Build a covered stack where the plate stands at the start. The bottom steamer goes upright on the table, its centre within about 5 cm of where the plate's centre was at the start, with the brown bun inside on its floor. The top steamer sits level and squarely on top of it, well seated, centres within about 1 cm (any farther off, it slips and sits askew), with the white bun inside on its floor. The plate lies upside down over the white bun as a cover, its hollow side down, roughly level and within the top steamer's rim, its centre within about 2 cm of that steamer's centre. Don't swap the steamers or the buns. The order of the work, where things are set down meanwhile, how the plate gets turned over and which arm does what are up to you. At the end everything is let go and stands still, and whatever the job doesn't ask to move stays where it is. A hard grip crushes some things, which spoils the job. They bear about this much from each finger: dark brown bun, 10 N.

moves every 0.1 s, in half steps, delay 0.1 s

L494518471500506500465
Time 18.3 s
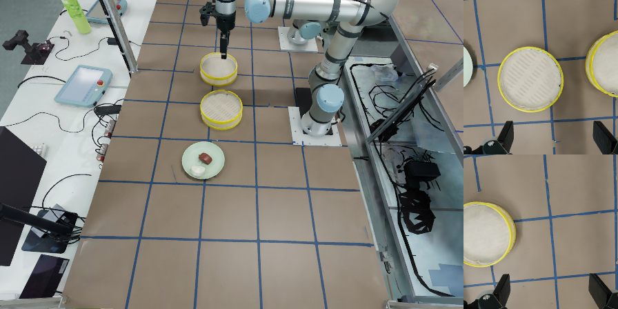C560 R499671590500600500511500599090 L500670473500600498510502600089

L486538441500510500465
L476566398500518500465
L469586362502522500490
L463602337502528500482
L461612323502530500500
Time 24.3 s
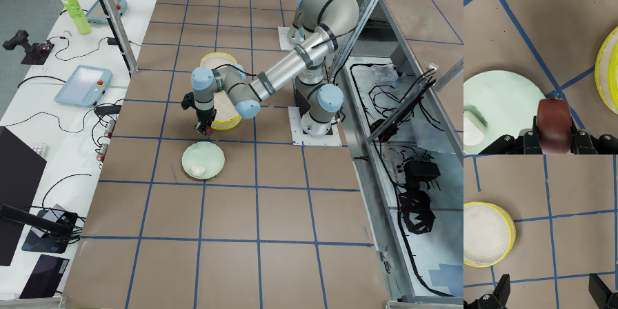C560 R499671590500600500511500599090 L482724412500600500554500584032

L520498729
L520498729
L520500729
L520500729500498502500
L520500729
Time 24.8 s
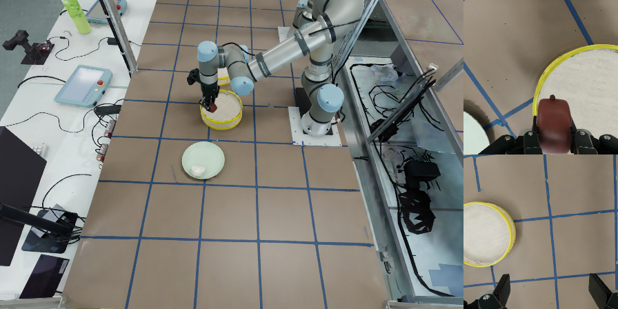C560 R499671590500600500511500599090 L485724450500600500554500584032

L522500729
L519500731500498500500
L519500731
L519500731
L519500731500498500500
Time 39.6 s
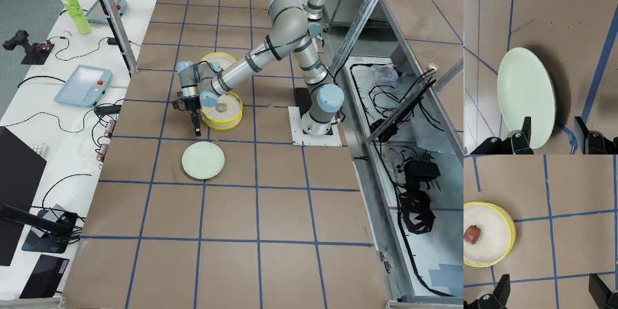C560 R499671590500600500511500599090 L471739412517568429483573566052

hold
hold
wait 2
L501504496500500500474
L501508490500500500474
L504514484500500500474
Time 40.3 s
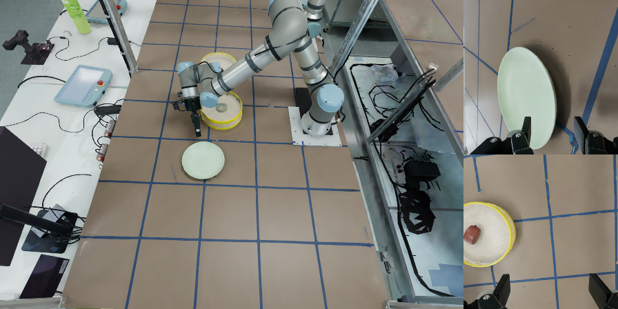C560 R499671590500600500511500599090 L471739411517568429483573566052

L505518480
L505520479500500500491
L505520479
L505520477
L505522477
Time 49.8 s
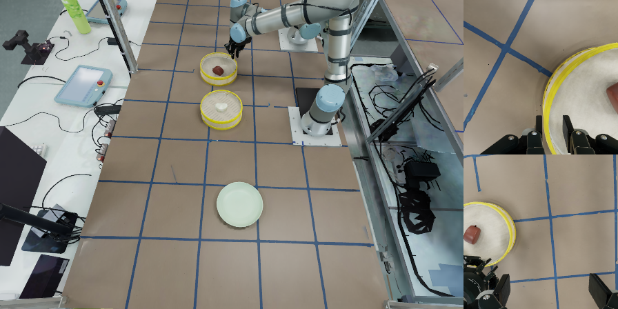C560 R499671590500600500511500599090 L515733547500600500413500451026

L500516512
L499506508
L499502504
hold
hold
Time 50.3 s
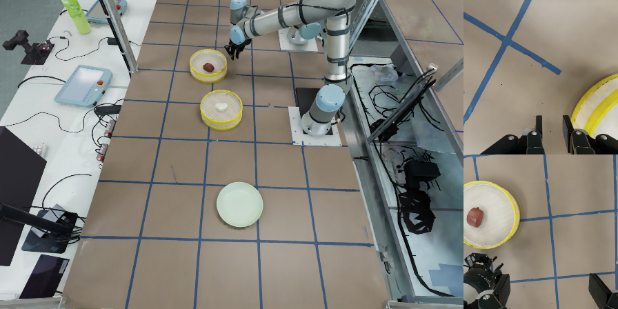C560 R499671590500600500511500599090 L515735549500600500413500451026

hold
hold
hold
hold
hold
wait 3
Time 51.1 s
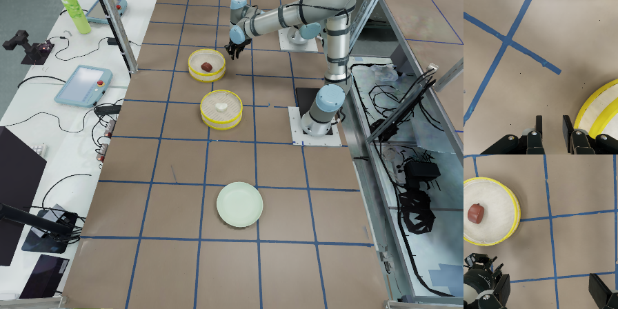C560 R499671590500600500511500599090 L515735549500600500413500451026

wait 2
L477490491500524500510
L454478481500546500510
L427468471500574500510
L408462463500592500510
L416492466500586500500
L428524469500572500500
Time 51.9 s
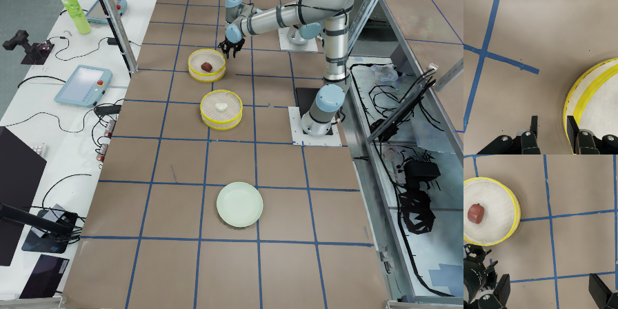C560 R499671590500600500511500599090 L506731545500600500402500480036

L452532479500550500500
L469530488500530500500
L482520495500516500500
L492512499500508500500
L496506501
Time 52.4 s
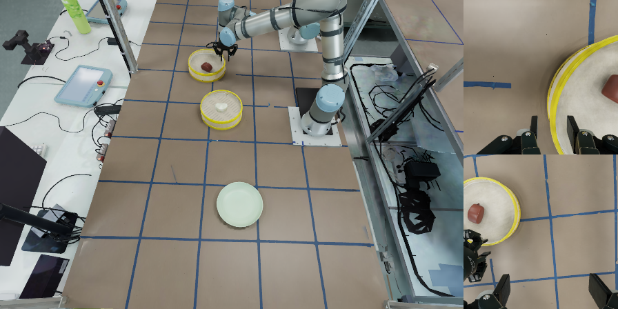C560 R499671590500600500511500599090 L501734542500600500400500500037

L498504502
hold
hold
L500508500
L500516500
L500516500
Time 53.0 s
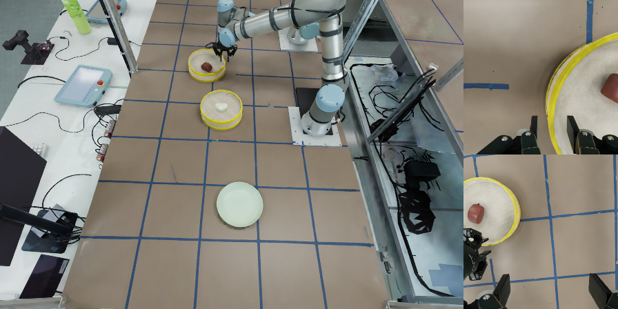C560 R499671590500600500511500599090 L500735543500600500400500502037

L502522498
L502526498
L502522498
L502524498
L502526498
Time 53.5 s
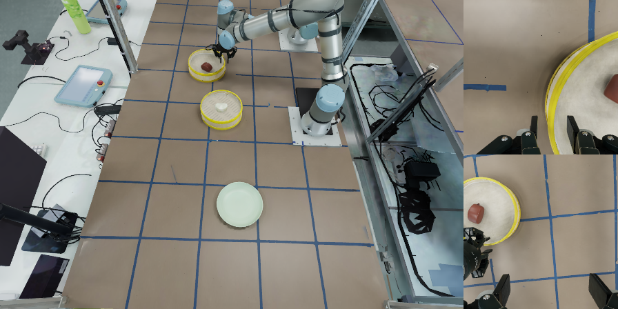C560 R499671590500600500511500599090 L500738543500600500400500502037

L502522498
L502524498
L502526498
L502522498
L502516498
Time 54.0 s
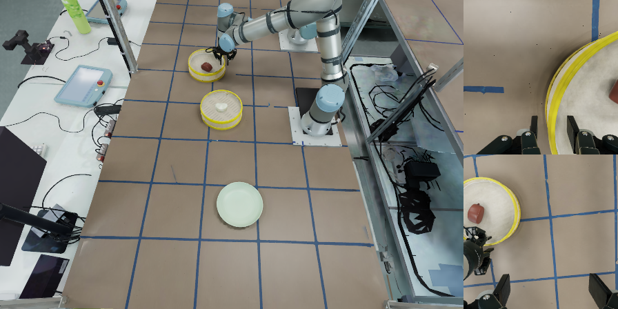C560 R499671590500600500511500599090 L500742543500600500400500502037

L502510498
L502506498
L502504498
hold
hold
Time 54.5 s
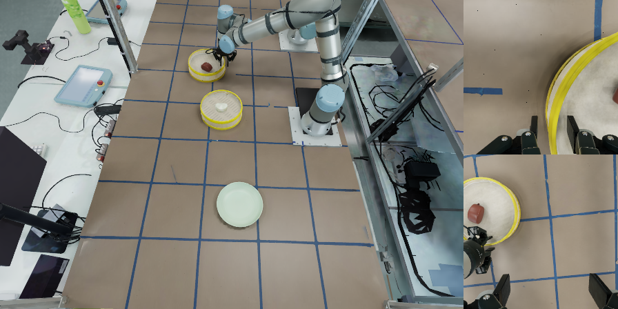C560 R499671590500600500511500599090 L500743543500600500400500502037

hold
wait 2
L500498500500500500464
L500496500500500500464
L500498500500500500464
hold
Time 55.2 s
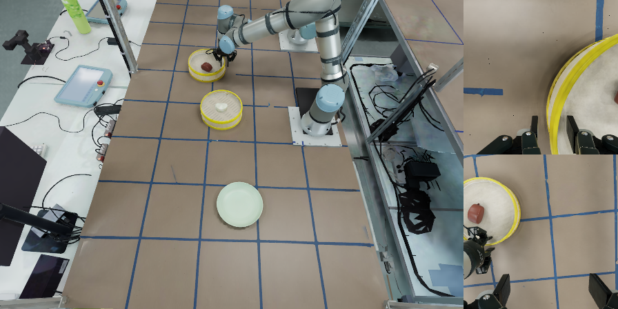C560 R499671590500600500511500599090 L500743542500600500400500502028

L500498500500500500481
L500496500500500500493
L500464500500500500493
L500430502500500500493
L497382493500498500493
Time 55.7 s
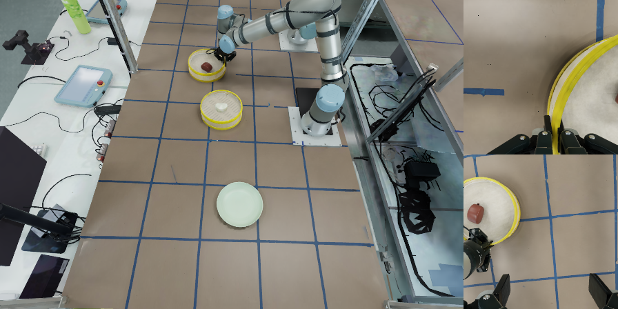C560 R499671590500600500511500599090 L501742542500600500400500502008

L498346488
L496344445500488500493
L494354404500478500493
L492394359500468500493
L490432327500462502493
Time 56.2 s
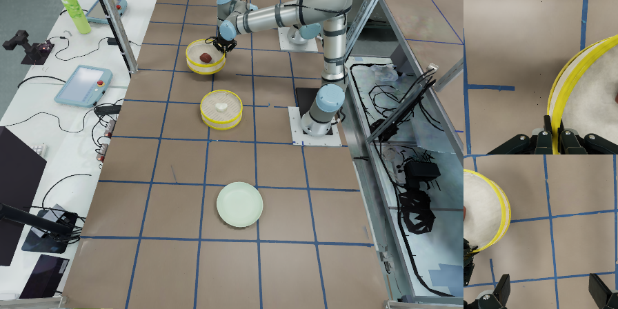C560 R499671590500600500511500599090 L500720535500600500400500496008

L491464307500458500493
L489484296500456500493
L490494290500454500493
L488498288500452500493
L488500288500452500493
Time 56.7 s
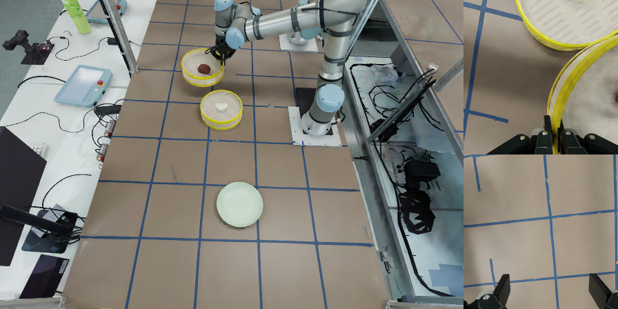C560 R499671590500600500511500599090 L498716508500600500403500476008

L488502286500452500493
L488502286500452500493
L488502286500454502493
L488502286500454502493
L488500286500454502493
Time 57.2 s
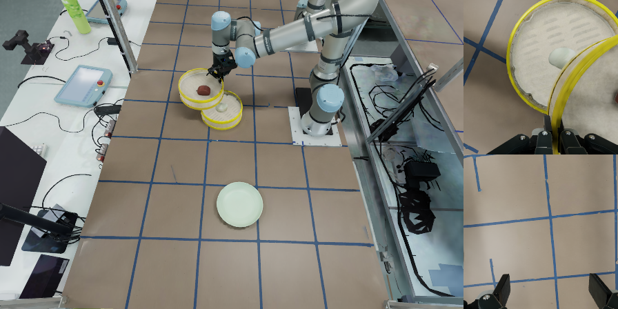C560 R499671590500600500511500599090 L496715476500600500412500453008

L490500286500454500493
L490500286500452500493
L490502286500452500493
L490502286500452500493
L490504286500454500493
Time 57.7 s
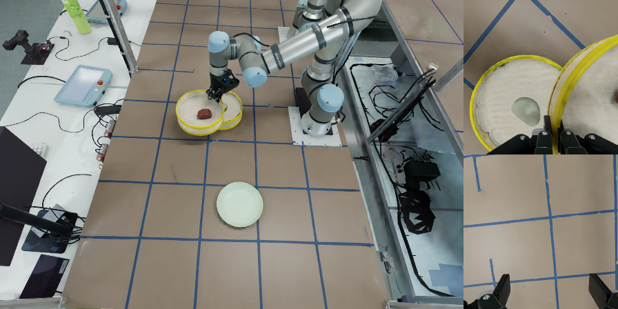C560 R499671590500600500511500599090 L494715444500600500426500432008

L488506286500454500493
L489526309500458500493
L490548333500464500493
L494574376500472500493
L494596414500482500493
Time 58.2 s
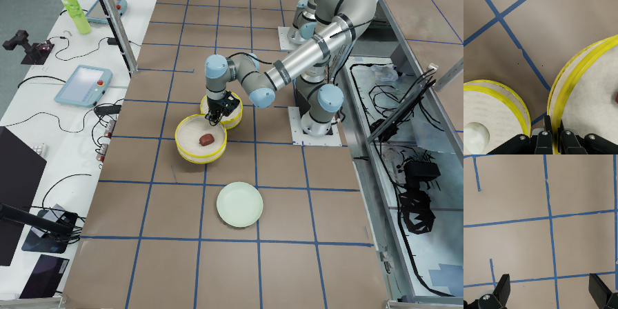C560 R499671590500600500511500599090 L492719412500600500445500417008

L497612449500488500493
L500622472
L500614486
L501604494
L500582498
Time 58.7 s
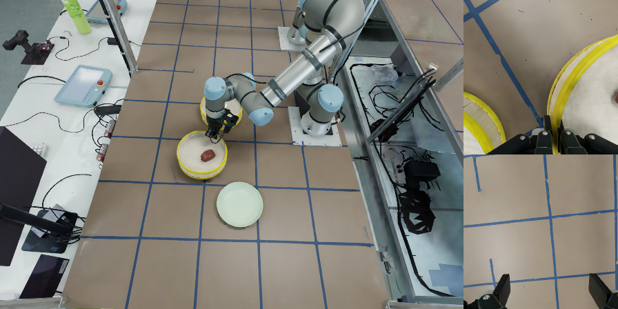C560 R499671590500600500511500599090 L492735406500600500449500414008

L500564500
L500544500
L502528500
L502516500
L502510500
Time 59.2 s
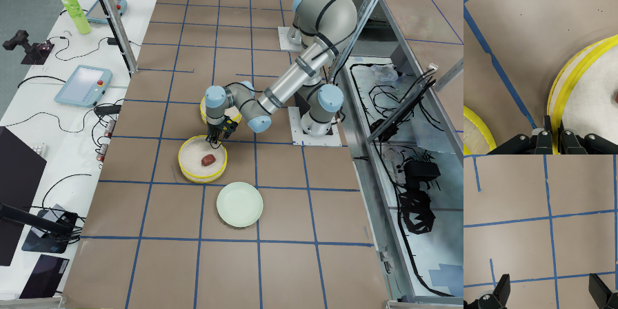C560 R499671590500600500511500599090 L492742406500600500449500414008

L500506500
L500506500
L500504500
hold
hold
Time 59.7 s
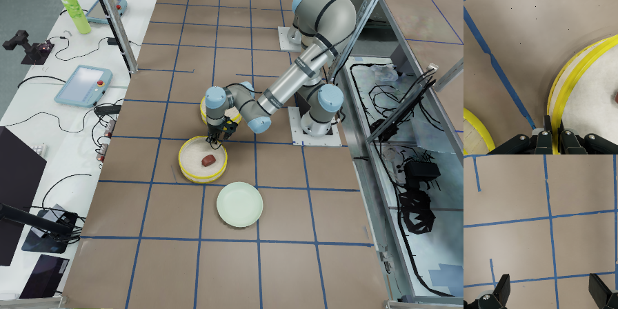C560 R499671590500600500511500599090 L492743406500600500449500414008

hold
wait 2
L500498500500500500529
L500498500500500500529
L500498500500500500529
L500498500500500500529
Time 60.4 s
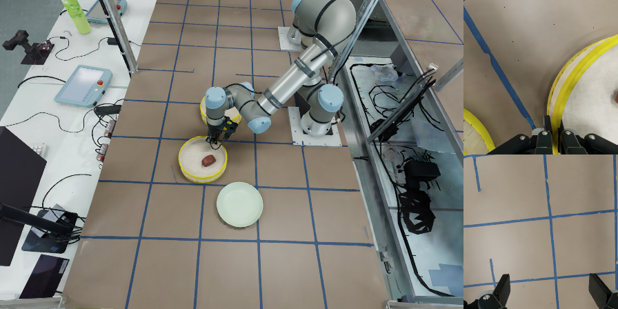C560 R499671590500600500511500599090 L492743406500600500449500414022

L500464502500500500514
L500428502
L497404546500488500500
L495390588500476500500
L494418641500462500500
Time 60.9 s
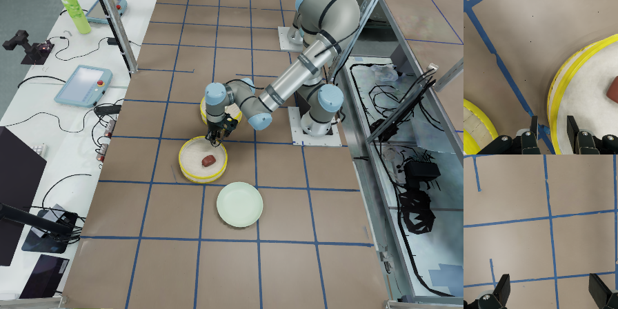C560 R499671590500600500511500599090 L492736407500600500450500413036

L493446677500452500500
L495498659500458500500
L498542629500466500500
L500548585500478500500
L499542550500488500500
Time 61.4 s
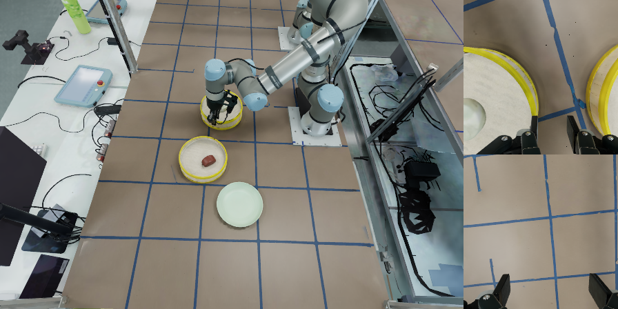C560 R499671590500600500511500599090 L491730429500600500469500405036

L500528526500494500500
L500516514
L501510506
L501506504
L502504502
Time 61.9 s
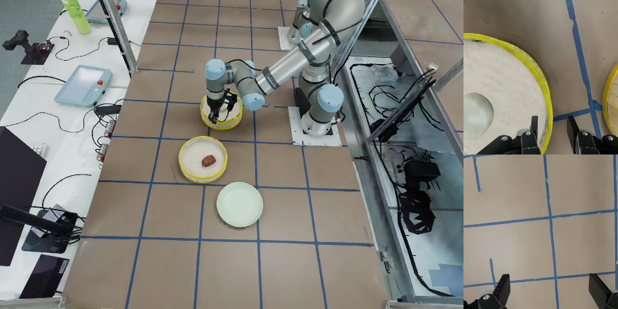C560 R499671590500600500511500599090 L491734433500600500473500404036

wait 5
L498506500
L498514500
L498516500
L500522500
L500524500
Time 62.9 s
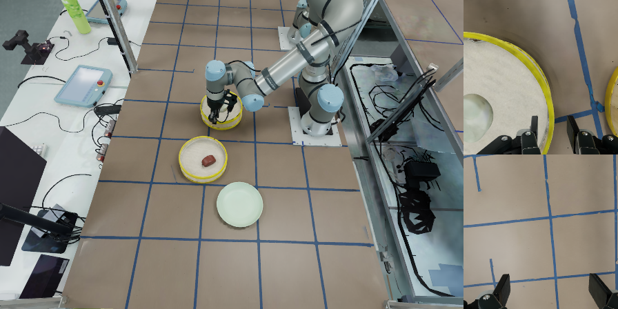C560 R499671590500600500511500599090 L491736433500600500473500404036

L500522500
L500524500
L500526500
L500522500
L500524500
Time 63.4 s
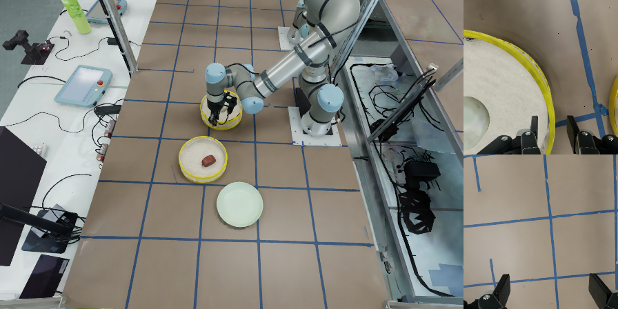C560 R499671590500600500511500599090 L491739433500600500473500404036

L500526500
L500522500
L500516500
L500510500
L500506500
